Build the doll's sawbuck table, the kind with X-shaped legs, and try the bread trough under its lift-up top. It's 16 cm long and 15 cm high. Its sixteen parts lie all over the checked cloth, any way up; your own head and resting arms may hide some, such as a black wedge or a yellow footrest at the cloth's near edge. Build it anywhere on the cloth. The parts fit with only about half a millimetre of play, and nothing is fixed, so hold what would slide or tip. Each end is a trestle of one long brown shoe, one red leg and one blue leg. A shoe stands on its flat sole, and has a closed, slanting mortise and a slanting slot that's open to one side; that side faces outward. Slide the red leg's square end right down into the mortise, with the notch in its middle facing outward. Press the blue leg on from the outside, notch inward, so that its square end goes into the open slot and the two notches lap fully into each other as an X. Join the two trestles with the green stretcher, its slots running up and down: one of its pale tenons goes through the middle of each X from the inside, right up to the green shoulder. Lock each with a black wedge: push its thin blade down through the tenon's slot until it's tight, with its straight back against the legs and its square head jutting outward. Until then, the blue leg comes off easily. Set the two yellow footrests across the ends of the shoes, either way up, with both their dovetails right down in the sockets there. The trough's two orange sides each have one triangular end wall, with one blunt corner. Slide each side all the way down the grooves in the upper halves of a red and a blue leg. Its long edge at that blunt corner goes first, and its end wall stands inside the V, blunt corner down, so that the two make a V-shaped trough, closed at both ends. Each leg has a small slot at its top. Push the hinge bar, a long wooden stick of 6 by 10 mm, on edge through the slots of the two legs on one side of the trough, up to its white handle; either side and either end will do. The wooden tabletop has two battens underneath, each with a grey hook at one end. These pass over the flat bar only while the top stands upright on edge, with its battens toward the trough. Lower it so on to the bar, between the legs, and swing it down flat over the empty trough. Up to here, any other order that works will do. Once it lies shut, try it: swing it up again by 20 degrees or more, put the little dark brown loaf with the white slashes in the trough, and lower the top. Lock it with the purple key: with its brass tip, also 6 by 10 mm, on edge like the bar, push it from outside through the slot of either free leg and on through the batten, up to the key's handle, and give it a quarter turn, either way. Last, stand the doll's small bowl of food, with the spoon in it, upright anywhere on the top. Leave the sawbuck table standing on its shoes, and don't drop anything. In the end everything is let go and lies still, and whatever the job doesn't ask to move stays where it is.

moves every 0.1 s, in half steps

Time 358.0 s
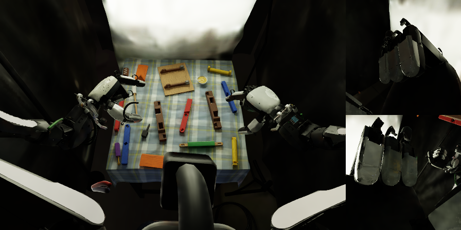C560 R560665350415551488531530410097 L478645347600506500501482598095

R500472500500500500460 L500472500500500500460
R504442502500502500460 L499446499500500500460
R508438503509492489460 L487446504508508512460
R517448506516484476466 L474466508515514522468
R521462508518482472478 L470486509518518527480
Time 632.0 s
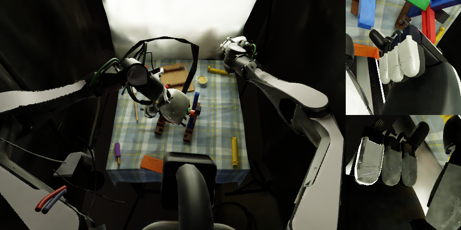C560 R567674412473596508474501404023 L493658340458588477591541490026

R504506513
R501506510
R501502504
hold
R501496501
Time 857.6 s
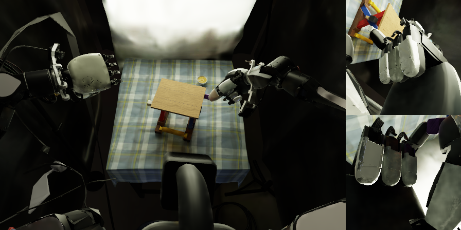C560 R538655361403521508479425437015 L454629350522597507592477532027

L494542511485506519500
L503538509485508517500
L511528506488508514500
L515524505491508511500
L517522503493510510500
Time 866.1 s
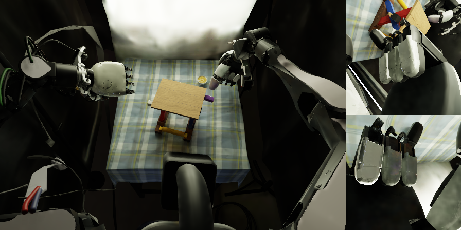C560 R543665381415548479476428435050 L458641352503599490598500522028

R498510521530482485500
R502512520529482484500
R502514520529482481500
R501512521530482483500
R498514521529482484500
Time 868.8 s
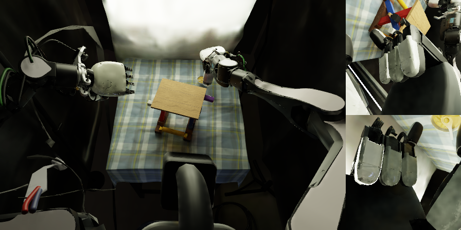C560 R539676401448586501498500400050 L458641352503599490598500522028

R504500502
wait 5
R496512501
R490520501
R487524498
R484522498
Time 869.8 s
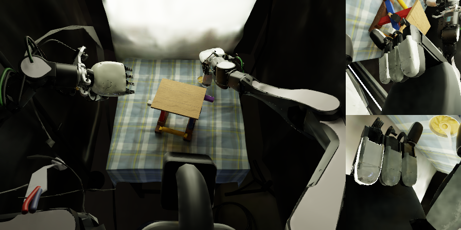C560 R539679401449586502497500400050 L458641352503599490598500522028

R486518500
R489516500
R489512500
R489514500
R489514500
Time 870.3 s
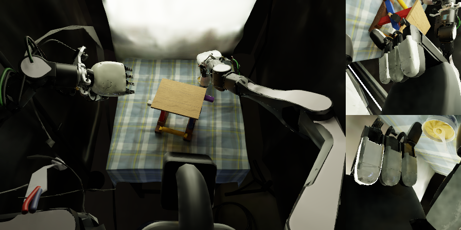C560 R537682402449586502497500400050 L458641352503599490598500522028

R490510498
R494506497
R496502498
hold
hold
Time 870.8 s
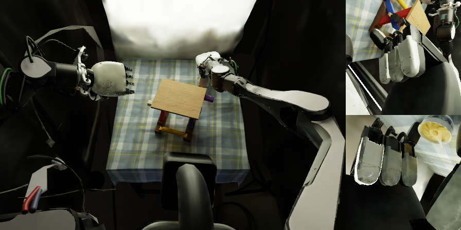C560 R536683401449586501498500400050 L458641352503599490598500522028

R497502500501500499460
R497504500500500497460
R499504499499500499461
R499502499500500500465
R499502499500500500465
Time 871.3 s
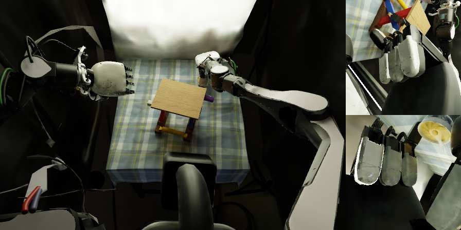C560 R536683402449586502498501400039 L458641352503599490598500522028

R499502499500500500465
hold
R500504497
R499504496
R499502496
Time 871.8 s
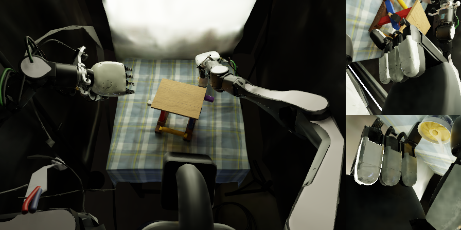C560 R536683402449586502497501400039 L458641352503599490598500522028

hold
hold
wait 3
R499476499
R500450500
R494426497500494503490
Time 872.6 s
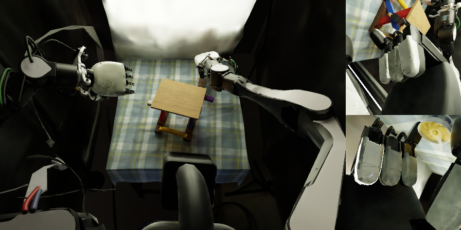C560 R535680400450587499499498400039 L458641352503599490598500522028

R497406503503490503490
R497400500504490504490
R497400497504490504490
R492404488504486504490
R489408483504486504490
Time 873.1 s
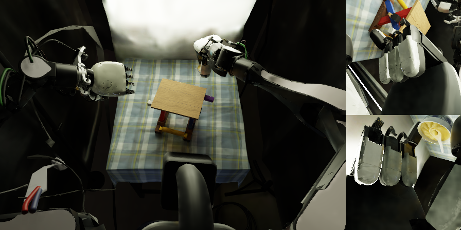C560 R533660397451587494511499401039 L458641352503599490598500522028

R481418468503484503490
R474426458503484503490
R468442448501484504490
R466454444503482503490
R479470460501488501490
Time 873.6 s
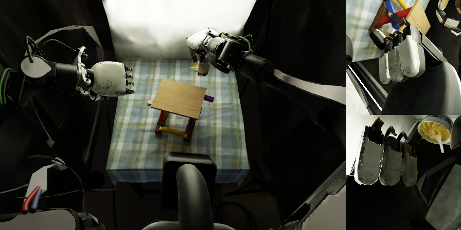C560 R526647386451586487525500403039 L458641352503599490598500522028

R476476457501488501490
R471480448501486501490
R476484457501488501490
R473484454501488501490
R469482447501488501490
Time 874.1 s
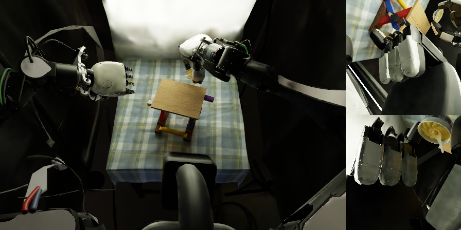C560 R520644375452586482535500406039 L458641352503599490598500522028

R474484458501490501490
R472484455501488501490
R469482447503488500490
R476484457503492500490
R474484461501492501490
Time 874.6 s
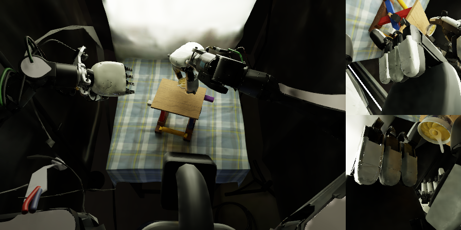C560 R514641364454586479542500409039 L458641352503599490598500522028

R476484465501492501490
R476484468501492501490
R480484472501494501490
R486488483
R492500491
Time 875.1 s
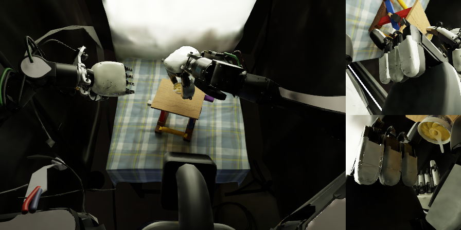C560 R510639357455586477546501411039 L458641352503599490598500522028

R497508497
R500512500
R499516499
R499514499500498500490
R499514499
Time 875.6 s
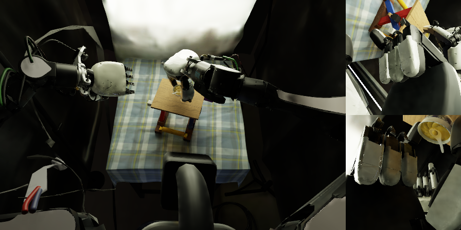C560 R510642357455586477546501411039 L458641352503599490598500522028

R497508500
hold
hold
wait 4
R501506501
R501514501
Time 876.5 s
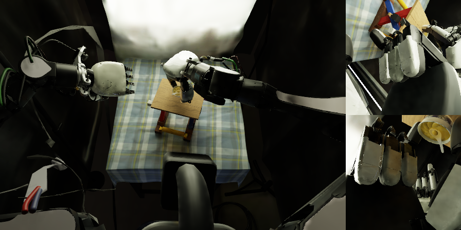C560 R510643357454586477547502412039 L458641352503599490598500522028

R503514500
R501514499501502501490
R499514501
R501514499
R499512496
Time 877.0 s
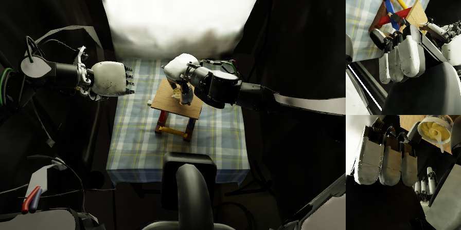C560 R510646357453586479546503411039 L458641352503599490598500522028

R497510497
R497506497
R499504499
hold
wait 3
R500502497501500501514
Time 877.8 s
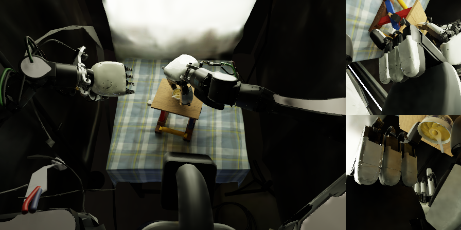C560 R510647358453586479546503411039 L458641352503599490598500522028

R500502497501500501513
R500502497500498500510
R501500499500500500507
R501500499499500499506
R503502500499500499505
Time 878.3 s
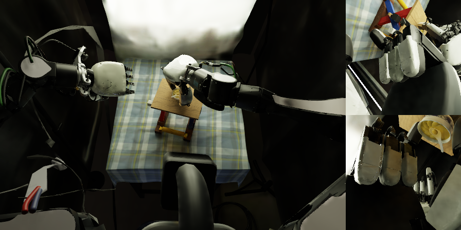C560 R509647357453586479547504412041 L458641352503599490598500522028

R500500500499500501505
R501500499500500500505
R501500499500500500505
R503500500500502500505
R517482506504504502505
R529460511508506506505
R555466503514500506500
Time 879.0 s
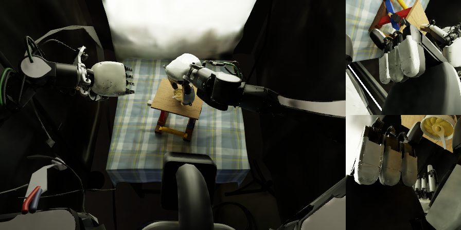C560 R511644357451585482546507412042 L458641352503599490598500522028

R577478497518492502500
R587492490517490501500
R591500489517488498500
R595502487519484494500
R577504488514488492500
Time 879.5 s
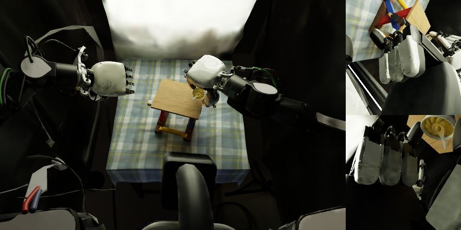C560 R528642355454588488558520421042 L458641352503599490598500522028

R557504493509492495500
R543502496506494495500
R535500497506492495500
R534500498506494495500
R535502497506494495500
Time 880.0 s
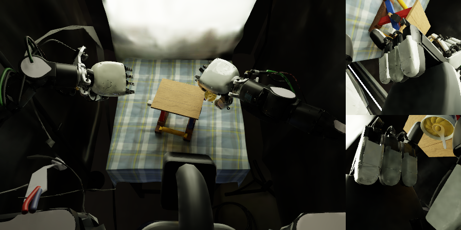C560 R536643354460591491566522428042 L458641352503599490598500522028

R534502495506492495500
R537502496504490493500
R540502496506488492500
R545502496506486489500
R547502497507486488500
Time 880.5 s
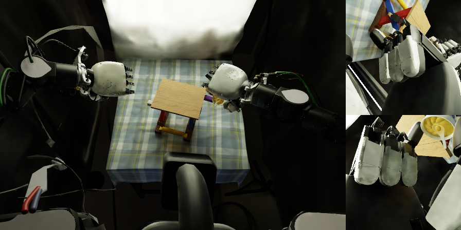C560 R541643351465593491574522437042 L458641352503599490598500522028

R560502496509480483500
R571504491509474480500
R582506488508472479500
R584506490506474480500
R560502496505486487500
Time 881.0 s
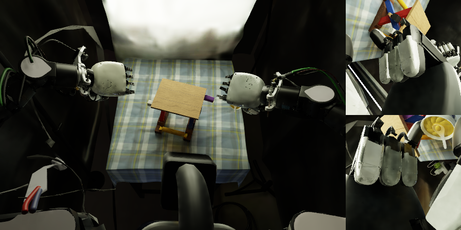C560 R557645348483598491590512459042 L458641352503599490598500522028

R551500496502490490500
R547500494502488490500
R545500496502488490500
R540498498502492493500
R530498500503496494500
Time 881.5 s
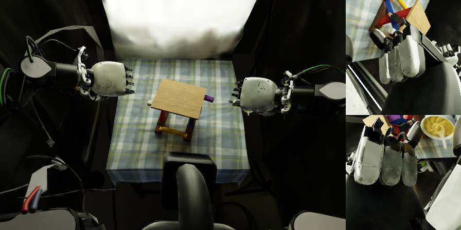C560 R566646346492599490595504468042 L458641352503599490598500522028

R524498499502498496500
R521498499502498496500
R520498501502498496500
R520498501
R520498501500498497500
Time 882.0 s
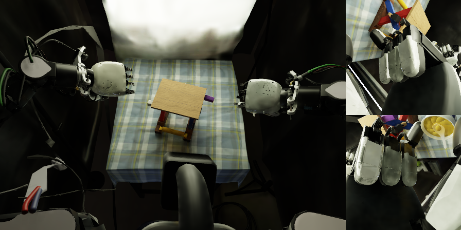C560 R569646346496599490596501471042 L458641352503599490598500522028

R520500501
R513498502
R507498502
R504498502
R504498502
R504498502
R503498503
R503498503
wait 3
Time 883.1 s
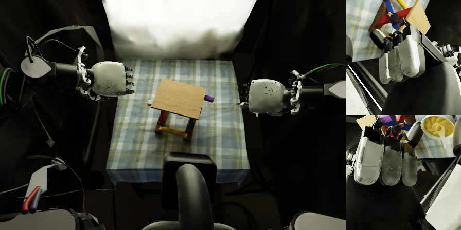C560 R571646346497599490596500472042 L458641352503599490598500522028

R503498500500500500488
R501498501500500500488
R500500500500500500494
R500500500500500500495
R500500500500500500495
R500500500500500500495
R500500500500500500505
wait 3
R492480500
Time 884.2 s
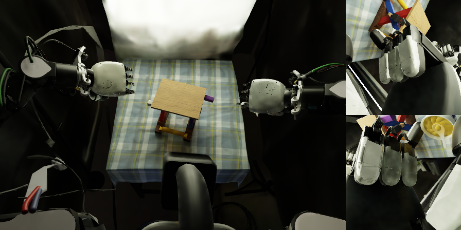C560 R572646345498599489596499471041 L458641352503599490598500522028

R484460498
R452454510501494504500
R422460516498490507500
R436476514498490504500
R432482515496490504500
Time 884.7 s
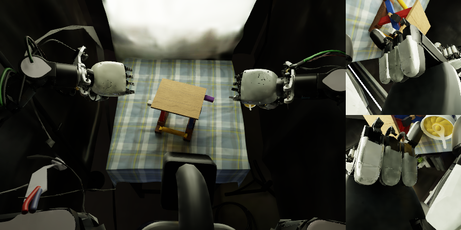C560 R563640347496599484596499472041 L458641352503599490598500522028

R426486515489492502500
R417488520487490501500
R410486521489488502500
R436490514493490501500
R437492512491490503500
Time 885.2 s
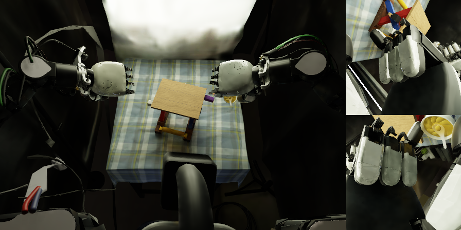C560 R548638350496596473597498478041 L458641352503599490598500522028

R429494512486492502500
R447496511490494501500
R437498509490490501500
R428500510484492501500
R447500511489494500500
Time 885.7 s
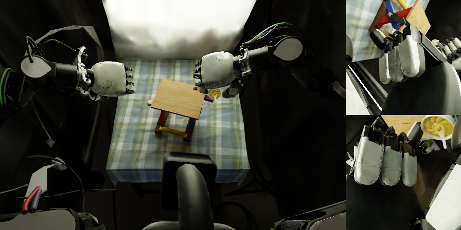C560 R536637352496593463598497481041 L458641352503599490598500522028

R439498508490492501500
R429498509486492502500
R446500510492494500500
R438500507492492500500
R432502506487492501500
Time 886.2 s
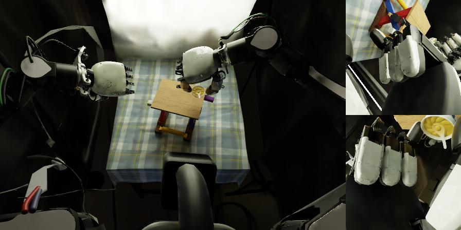C560 R523637355496589455599497485041 L458641352503599490598500522028

R449502510490494501500
R449504507493494501500
R452506504494496500500
R457508504494498500500
R462506503
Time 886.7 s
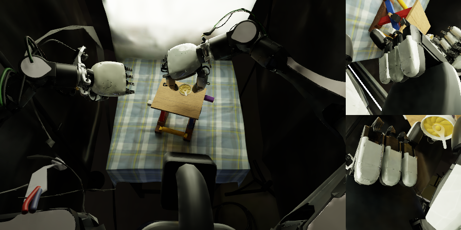C560 R513638357497586450599497488041 L458641352503599490598500522028

R470504503496496501500
R482508501
R489512500
R493516498
R494516500
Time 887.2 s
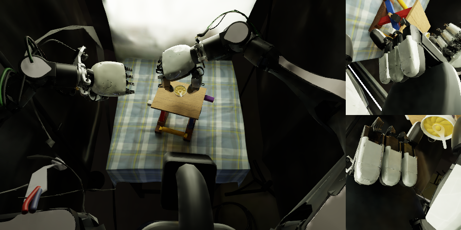C560 R510640357497585448599497489041 L458641352503599490598500522028

R494516500
R494514500
R494508500
R497502500
hold
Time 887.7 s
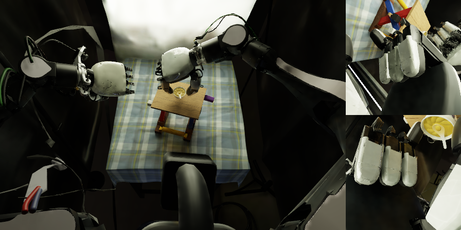C560 R510642357497585448599496489041 L458641352503599490598500522028

hold
R499506499
R500512497
R500514497
R500514497
R500514497
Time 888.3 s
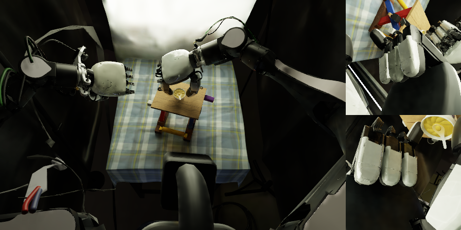C560 R510644357497585448599497489041 L458641352503599490598500522028

R500510497
R499510496
R497508497
R497506497
R499506496
